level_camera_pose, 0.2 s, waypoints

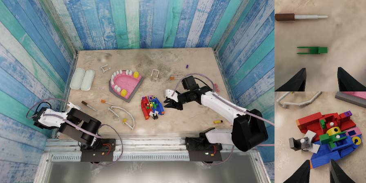R 152 813 384, -72 70 4, 6 1 100, 25. L -366 841 306, 28 86 42, 83 1 -56, 42. Camera 924, -2 86 50, 100 2 0
R538703346428570504506501600025 L408710327528586542583501444042

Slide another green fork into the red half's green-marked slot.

L409716330526587543583502445036
